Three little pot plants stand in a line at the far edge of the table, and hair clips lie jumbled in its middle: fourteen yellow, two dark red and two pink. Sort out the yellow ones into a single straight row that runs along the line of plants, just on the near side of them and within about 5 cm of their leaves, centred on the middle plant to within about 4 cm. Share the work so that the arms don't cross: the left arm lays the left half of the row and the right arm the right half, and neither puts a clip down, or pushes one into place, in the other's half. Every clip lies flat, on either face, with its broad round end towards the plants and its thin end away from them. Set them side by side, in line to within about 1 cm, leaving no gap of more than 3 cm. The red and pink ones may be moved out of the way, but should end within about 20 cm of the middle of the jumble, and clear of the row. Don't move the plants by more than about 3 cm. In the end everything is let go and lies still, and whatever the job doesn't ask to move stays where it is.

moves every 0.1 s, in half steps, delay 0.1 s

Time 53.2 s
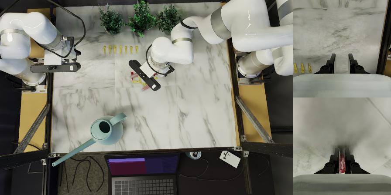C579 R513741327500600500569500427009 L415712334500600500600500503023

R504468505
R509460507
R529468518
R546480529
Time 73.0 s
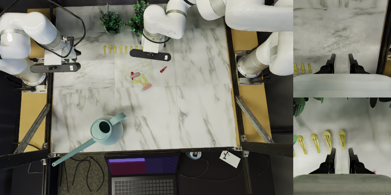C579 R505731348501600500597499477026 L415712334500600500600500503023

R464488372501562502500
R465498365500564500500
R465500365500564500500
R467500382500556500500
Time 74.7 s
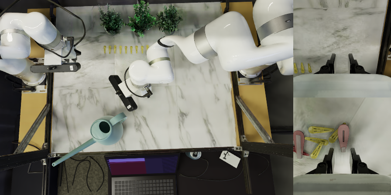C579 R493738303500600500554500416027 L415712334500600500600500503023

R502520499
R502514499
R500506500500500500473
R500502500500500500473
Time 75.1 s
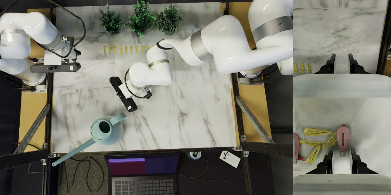C579 R493741303500600500554500416018 L415712334500600500600500503023

R502502499500500500482
R502502499500500500489
R502502499500500500489
R502502499500500500489
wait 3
R502492499
R502484499
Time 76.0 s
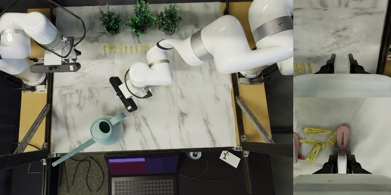C579 R493741303500600500554500416012 L415712334500600500600500503023

R505468502
R510454503
R534454510
R558460515
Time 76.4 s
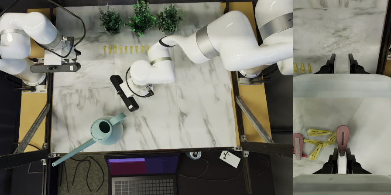C579 R497733304500600500554500416012 L415712334500600500600500503023

R579486520
R587504523
R575524519
R553530513
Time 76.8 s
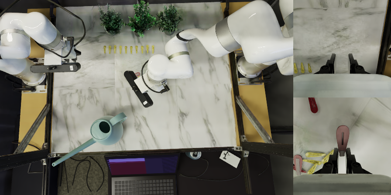C579 R512733308499600500554500416012 L415712334500600500600500503023

R527532508
R510530504
R501522502
R503516501
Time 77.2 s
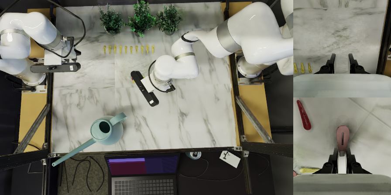C579 R515739309500600500555500416012 L415712334500600500600500503023

R500508500500500500514
R500504500500500500507
R498500501500500500505
hold
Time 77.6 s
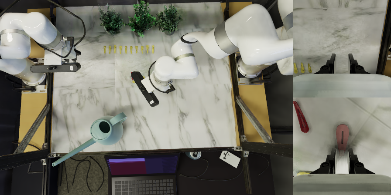C579 R516741309500600500555500416019 L415712334500600500600500503023

hold
hold
R500490500
R500482500
R496468500500492500500
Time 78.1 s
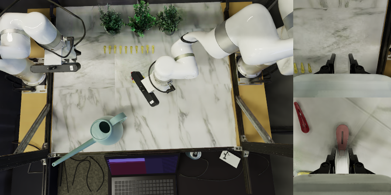C579 R516739309500600500555500416019 L415712334500600500600500503023

R496460500500484500500
R487456499499456503506
R485460500499428503506
R481474501499410503500
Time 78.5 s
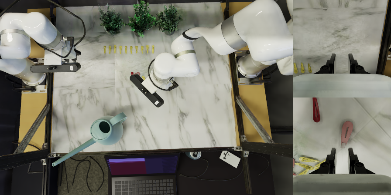C579 R515731309500600500580500440023 L415712334500600500600500503023

R479486502500396500500
R479496502500394500500
R478498500500394500500
R481500501500396500500
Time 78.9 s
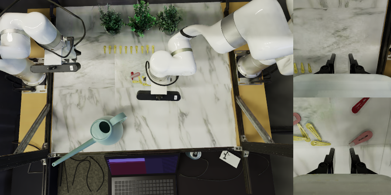C579 R511730309500600500598500518024 L415712334500600500600500503023

R479502502500394500500
R482502503500394500500
R481502501500394500500
R481502501500408500500
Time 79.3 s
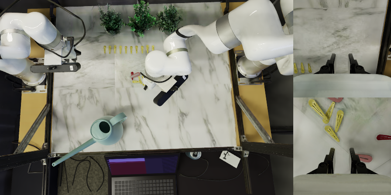C579 R507730309500600500552500586024 L415712334500600500600500503024

R484502502500422500500
R490502502500452500500
R496502500500480500500
R498500501500492500500
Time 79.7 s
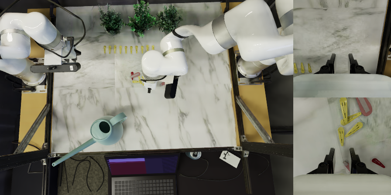C579 R504730310500600500515500599024 L415712334500600500600500503024

hold
hold
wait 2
R500510500
R500520500
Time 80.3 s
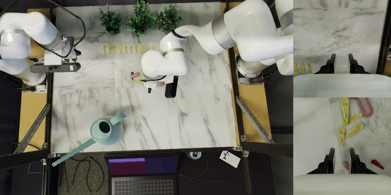C579 R504731310500600500514500599024 L415712334500600500600500503024

R502534499
R504544499
R504540500
R504532500
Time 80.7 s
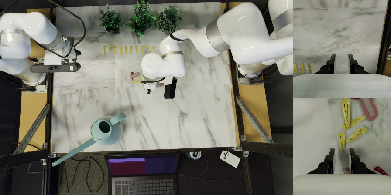C579 R504738310500600500514500599024 L415712334500600500600500503024

R502520499
R502514499
R502506499500500500476
R502504499500500500476
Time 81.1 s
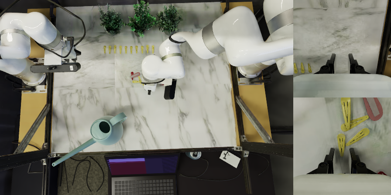C579 R504741310500600500514500599016 L415712334500600500600500503024

R500502500500500500485
R502502499500500500492
R502502499500500500492
R502502499500500500492
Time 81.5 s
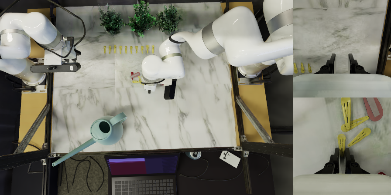C579 R504741310500600500514500599009 L415712334500600500600500503024

R502492499
R502482499
R500466506500506500492
R499456513501512502492
R503454540499536503492
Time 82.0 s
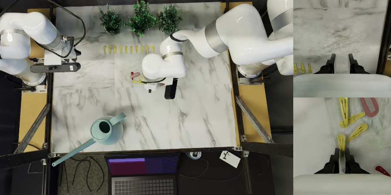C579 R505735311500600500519500598009 L415712334500600500600500503024

R512458562499558503492
R518474583500574500492
R521486591500584500492
R522496597500586500492
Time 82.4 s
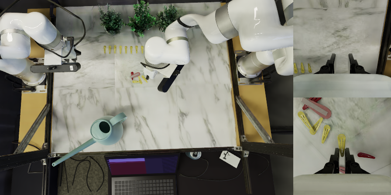C579 R508730327500600500567500574009 L415712334500600500600500503024

R522500597500586500492
R523510594500584500492
R521518591500582500492
R517526569500560500492
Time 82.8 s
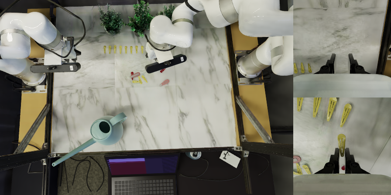C579 R513732346500600500598500518009 L415712334500600500600500503024

R513532549500540500492
R509534522500522500492
R504532509500506500492
R503524501
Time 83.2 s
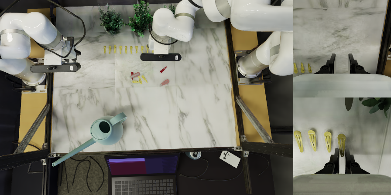C579 R514738353499600500600501500009 L415712334500600500600500503024

R502518499
R500508500500500500514
R500504500500500500507
R498500501500500500505
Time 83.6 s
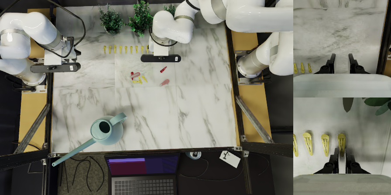C579 R514740353500600500600500500016 L415712334500600500600500503024

hold
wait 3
R498490501
R500482500
R494468491501496502500
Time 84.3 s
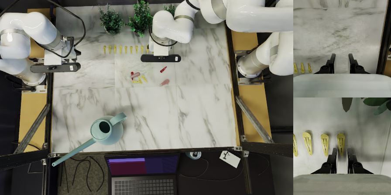C579 R515739353500600500600500500016 L415712334500600500600500503024

R491460482500492500500
R476458447500476500500
R462460416501464502500
R451476388501452502500
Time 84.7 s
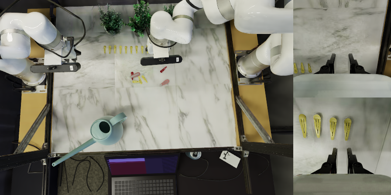C579 R511731342501600500599499516016 L415712334500600500600500503024

R445488375499444503500
R453500383500450500500
R459502398500458500500
R472502436500474500500
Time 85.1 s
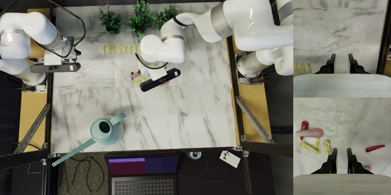C579 R501730319500600500586500551016 L415712334500600500600500503024

R485502467500488500500
R494502490
R499502496
hold
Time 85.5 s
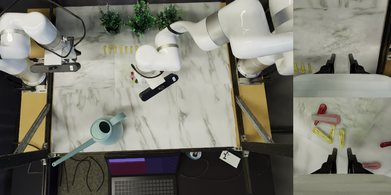C579 R499730314500600500583500556016 L415712334500600500600500503024

hold
R500510500
R500520500
R503534501
R503542501
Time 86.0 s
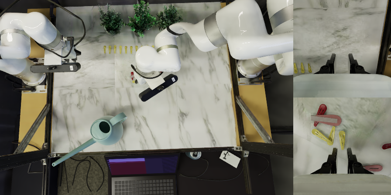C579 R498734314499600500583501556016 L415712334500600500600500503024

R504540500
R504532500
R503520501
R503512501
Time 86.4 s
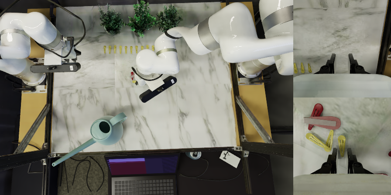C579 R499740315500600500583500556016 L415712334500600500600500503024

R502506499500500500484
R502504499500500500484
R500502500500500500491
R500502500500500500491
